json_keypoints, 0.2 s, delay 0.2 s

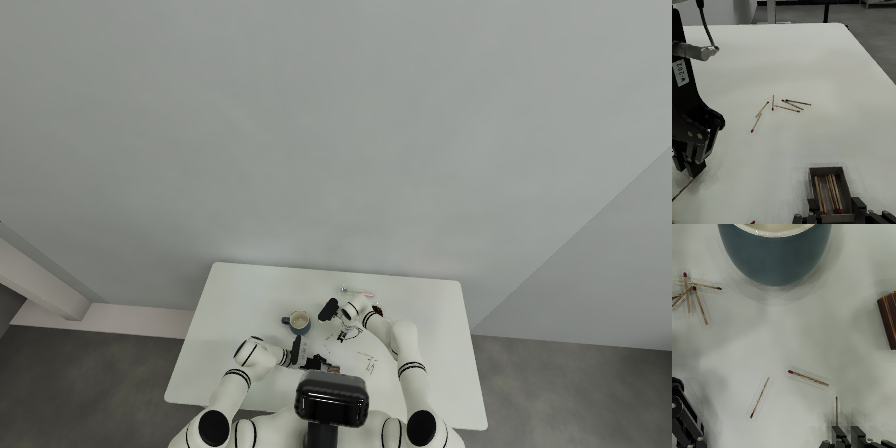R 381 -84 21, 4 6 -100, 84 -54 0, 10. L 251 -17 16, -6 -78 -62, -100 8 1, 31. Camera -43 -13 1319, 62 -3 -79, -1 -100 3
{"right": {"points": [376.4, -90.7, 140.9, 368.9, -76.0, 21.1, 393.8, -92.1, 21.3]}, "left": {"points": [259.1, 76.9, 90.0, 225.8, -15.0, 15.9, 277.0, -19.0, 15.6]}}

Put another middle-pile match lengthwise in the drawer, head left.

{"right": {"points": [381.1, -77.1, 127.9, 373.2, -61.6, 8.2, 399.0, -78.1, 8.3]}, "left": {"points": [259.2, 77.0, 89.9, 226.6, -15.1, 15.9, 276.2, -19.0, 15.6]}}
